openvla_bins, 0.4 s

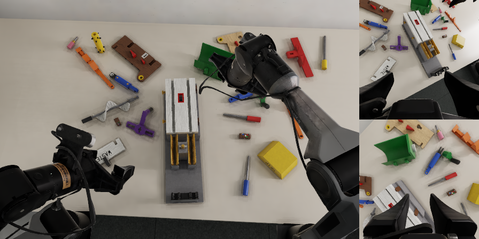R 142 -99 751, -1 13 99, 78 62 -8, 36. L -148 92 597, 42 -6 91, 88 28 -39, 95. Camera 840, -1 -38 -93

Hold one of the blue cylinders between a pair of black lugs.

144 119 157 121 145 159 96 128 128 128 128 128 128 255
